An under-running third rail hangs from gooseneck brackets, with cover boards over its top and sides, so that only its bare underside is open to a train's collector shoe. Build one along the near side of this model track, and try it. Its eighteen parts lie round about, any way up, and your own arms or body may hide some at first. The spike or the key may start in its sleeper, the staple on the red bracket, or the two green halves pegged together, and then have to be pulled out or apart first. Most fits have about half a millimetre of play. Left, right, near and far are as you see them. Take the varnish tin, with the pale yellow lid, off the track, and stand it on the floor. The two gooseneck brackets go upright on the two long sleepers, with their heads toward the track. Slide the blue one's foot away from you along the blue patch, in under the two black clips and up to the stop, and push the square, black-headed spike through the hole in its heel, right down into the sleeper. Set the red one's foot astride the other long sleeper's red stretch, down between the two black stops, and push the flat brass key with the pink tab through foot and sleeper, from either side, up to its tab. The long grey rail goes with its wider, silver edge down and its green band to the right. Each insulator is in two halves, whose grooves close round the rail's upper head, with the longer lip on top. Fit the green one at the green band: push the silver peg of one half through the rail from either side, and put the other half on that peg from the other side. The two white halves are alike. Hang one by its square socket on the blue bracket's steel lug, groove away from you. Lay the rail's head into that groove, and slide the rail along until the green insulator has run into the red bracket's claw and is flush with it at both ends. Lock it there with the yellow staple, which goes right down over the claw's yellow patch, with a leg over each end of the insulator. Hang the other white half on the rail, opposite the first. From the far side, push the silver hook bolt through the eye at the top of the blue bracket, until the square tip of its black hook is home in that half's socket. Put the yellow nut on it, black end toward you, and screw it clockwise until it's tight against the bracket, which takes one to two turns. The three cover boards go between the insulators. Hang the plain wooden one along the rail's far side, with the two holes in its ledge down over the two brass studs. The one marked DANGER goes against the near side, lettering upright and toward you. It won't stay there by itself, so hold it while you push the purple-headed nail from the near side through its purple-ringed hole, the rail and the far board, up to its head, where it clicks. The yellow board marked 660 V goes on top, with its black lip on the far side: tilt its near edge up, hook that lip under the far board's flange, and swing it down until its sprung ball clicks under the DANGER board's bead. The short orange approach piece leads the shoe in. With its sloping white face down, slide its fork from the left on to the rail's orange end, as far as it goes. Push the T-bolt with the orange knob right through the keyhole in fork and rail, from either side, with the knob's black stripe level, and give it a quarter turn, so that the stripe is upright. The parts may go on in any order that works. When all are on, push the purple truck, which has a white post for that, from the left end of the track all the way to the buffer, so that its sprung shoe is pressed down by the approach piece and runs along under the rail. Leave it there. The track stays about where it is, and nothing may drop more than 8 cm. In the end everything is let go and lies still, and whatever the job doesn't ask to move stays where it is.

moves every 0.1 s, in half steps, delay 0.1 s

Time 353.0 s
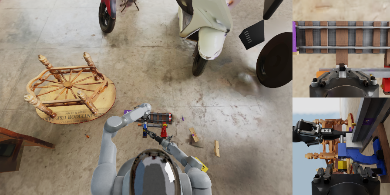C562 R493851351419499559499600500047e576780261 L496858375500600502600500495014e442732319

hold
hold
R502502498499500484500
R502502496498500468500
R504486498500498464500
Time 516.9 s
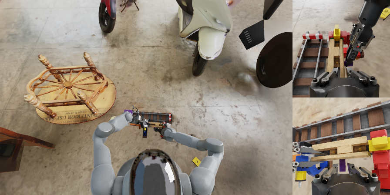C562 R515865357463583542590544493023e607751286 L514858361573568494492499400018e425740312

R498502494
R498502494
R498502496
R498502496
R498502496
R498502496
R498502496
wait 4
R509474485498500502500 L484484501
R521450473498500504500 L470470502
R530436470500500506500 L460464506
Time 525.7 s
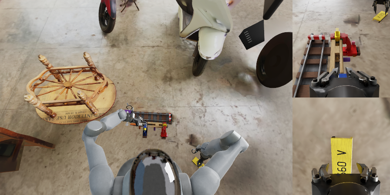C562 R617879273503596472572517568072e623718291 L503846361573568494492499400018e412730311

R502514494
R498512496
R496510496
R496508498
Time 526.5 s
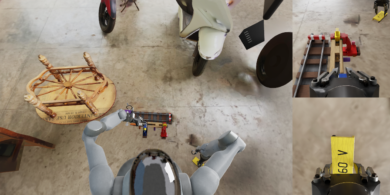C562 R618882272504596472571517568055e622721292 L503846361573568494492499400018e412730311

R498500500500500500460
R498500500500500500460
R498500500
R498500500
R498502500
R498502500
R496500500
hold
R496472502 L476502505500494500500
R494442504502502502490 L452504509498488500500
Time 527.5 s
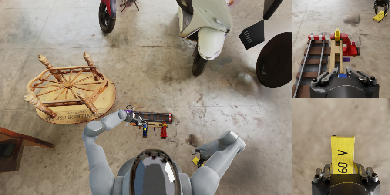C562 R617880273504596472571517568055e623718291 L501846362573568494493499400018e411730310

R496426500504502502490 L439504511498486500500
R497450486 L464502506500492500500
R486456495506506504490 L466502506500492500500
R477446511514508505490 L456502506500488498500
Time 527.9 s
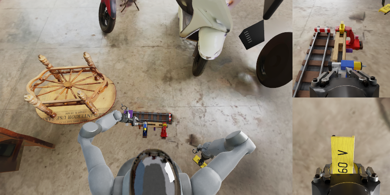C562 R617870275503597476572515568055e628708287 L492847364573568499500498400018e406729308

R473436515518508507490 L439504511500484500500
R478458499510506505490 L460504506500490500500
R474464503510510503490 L466502506500492500500e479508479
R465456520514514503490e518464463 L456502508500488500500e473508473
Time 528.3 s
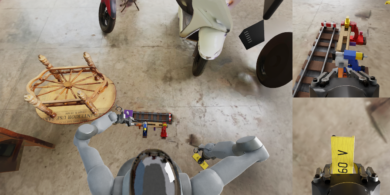C562 R612859279499599488575508565055e635698277 L482848366573568505508499400018e400729304

R455450528516518507490e520462455 L437504511500484500500
R470470510508510506490 L464502506500492500500
R469480512504516504490 L492500502
R458476530506524502490 L504498502
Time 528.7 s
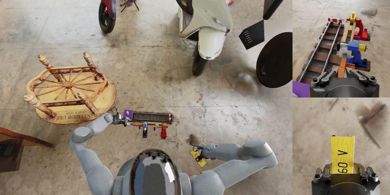C562 R606852284496600496582506557055e638693271 L473849367572569510515498401018e396729301

R452474541508522504490 L504498502
R450478539506524504490e497494510 L504498502
R448480541506530504490e491496520 L504498502
R458484536506520504490 L504498502
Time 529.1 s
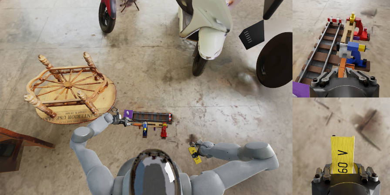C562 R596847293494600502592504539055e638693270 L473848367572569510515498401018e396729301

R458486536504522504490 L502498504
R450486541502532502490 L502498504
R460490532504520502490
R458490534504520504490
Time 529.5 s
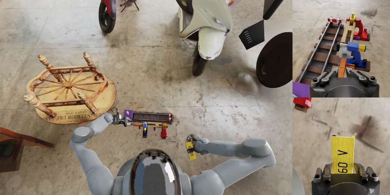C562 R588845302494600507597504523055e636694274 L473848367572569510515498401018e396729301

R454490536502532504490
R443488551504536504490
R443488549502536502490
R442490547502534504490
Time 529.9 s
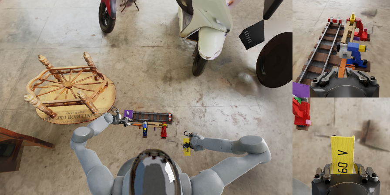C562 R579843310495599509600506495055e634696279 L474848367572569510515498401018e396730301

R443490551504534504490
R450492547502536502490
R449492549502536502490e485528523
R449492549502536504490e487534519
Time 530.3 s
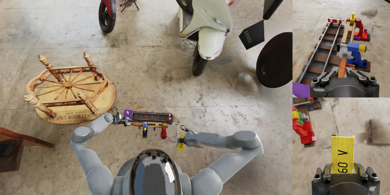C562 R569841320496599511595507469055e630699286 L474848367572569510515498401018e396730301

R447492549502536506490
R449492553502536504490
R449494549500536502490e485548515
R447494549500538502490e486558509
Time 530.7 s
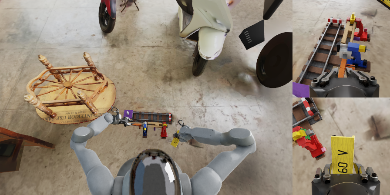C562 R560840329498599512583508445055e627706290 L474848367572569510515498401018e396730301

R443492553502540506490
R441490559502538506490
R445494553500536504490e480582495
R443494555500538506490
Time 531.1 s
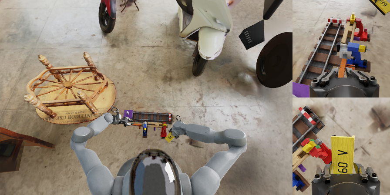C562 R551839338500599511564509423055e622719292 L474848367572569510515498401018e396730301

R439490561502538506490
R439492559500538506490
R437494555496538506490e450572511
R460496536498524506490e468554500
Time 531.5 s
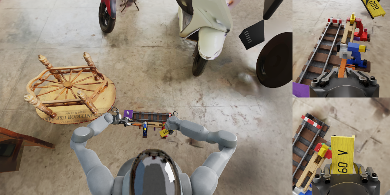C562 R542838349500600510540509409055e616732293 L474848367572569510515498401018e396730301

R458496538500522506490
R454500544496532504490
R458498536496522504490e456546506
R458502534494520508490e454554498
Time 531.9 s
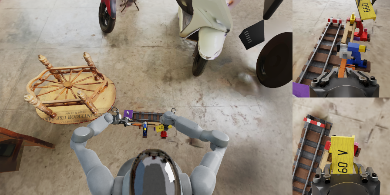C562 R534837357499600508524508403055e607740295 L474848367572569510515498401018e396730301

R450506541491530511490
R460500540496522506490
R462508534491518511490e448540503
R460516536483524517490e434550499
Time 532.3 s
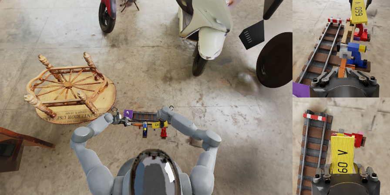C562 R528839363494600502509503400055e597748297 L474848367572569510515498401018e396730301

R454522540479526523490
R456524538477522523490
R479518523485514513490
R489524515492508506490e454530492
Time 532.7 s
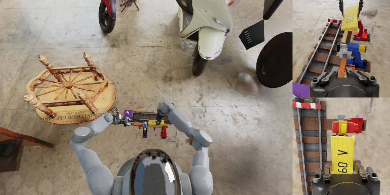C562 R521844369480597490494489401055e586754298 L474848367572569510515498401018e396730301

R488530509494506506490e451538487
R480532503492508508490
R490518507496504504490
R498516504
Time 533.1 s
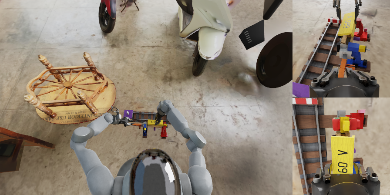C562 R519849370476596487492485401055e578758297 L474848367572569510515498401018e396730301

R500516502e479518487
R498516500e477520485
R492516498
R496514502
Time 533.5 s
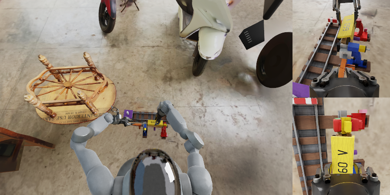C562 R519852370476596487492485401055e575760297 L474848367572569510515498401018e396730301

R502516502
R500514500
R500510500
R500504500
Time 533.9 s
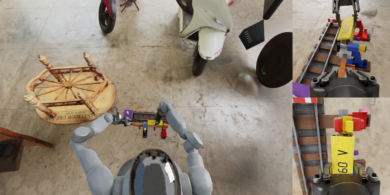C562 R519854371476596487492485401055e574761297 L474848367572569510515498401018e396730301

hold
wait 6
R502506500
R502510500
R500512498
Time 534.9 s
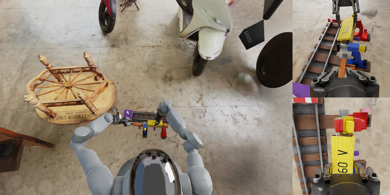C562 R519855371476596488492486401055e573761297 L474848367572569510515498401018e396730301

R498512498
R498506496
R500502494
R500500494
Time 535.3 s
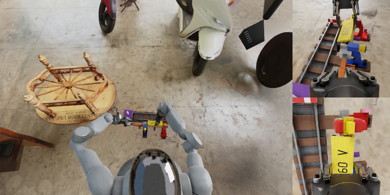C562 R519857370476596488492486401055e573761296 L474848367572569510515498401018e396730301

R502498494
R502498492
R500498492e499508490
R500500494e497508490
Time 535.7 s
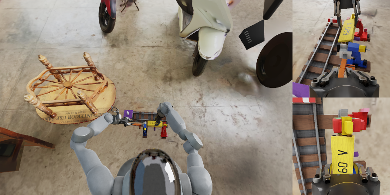C562 R519856369476596488492486401055e574762295 L474848367572569510515498401018e396730301

R496498492
R495498490
R500498492
R502500494
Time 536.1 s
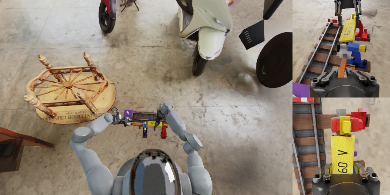C562 R519856368476596488492486401055e574763294 L474848367572569510515498401018e396730301

R502500496
hold
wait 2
R502502498502498500490
R502502498506498500490
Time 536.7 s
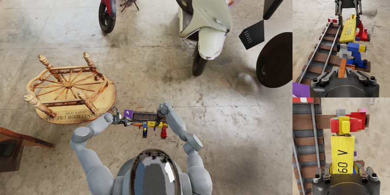C562 R519856368476596488492486401055e575763293 L474848367572569510515498401018e396730301

R502502498508500500490
R502502498508500500490
R500502498506500500490
R500502498506500498490
